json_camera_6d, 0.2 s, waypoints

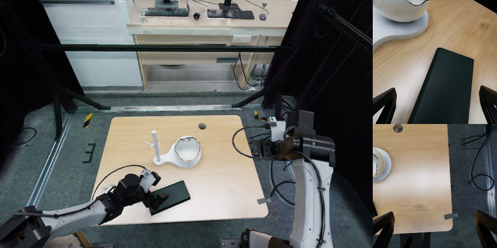R 289 97 662, -2 18 98, 100 -1 2, 98. L -116 281 805, 68 3 74, 65 45 -61, 98. Camera 885, 3 -62 -78
{"right": {"position": [0.289, 0.097, 0.662], "rotation": [-0.017, -0.984, 0.176, 1.000, -0.013, 0.022], "gripper": 0.098}, "left": {"position": [-0.116, 0.281, 0.805], "rotation": [0.349, -0.893, -0.284, 0.648, 0.449, -0.614], "gripper": 0.098}}

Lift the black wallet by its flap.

{"right": {"position": [0.289, 0.097, 0.662], "rotation": [-0.017, -0.984, 0.176, 1.000, -0.013, 0.022], "gripper": 0.098}, "left": {"position": [-0.107, 0.288, 0.808], "rotation": [0.343, -0.895, -0.286, 0.648, 0.446, -0.617], "gripper": 0.098}}
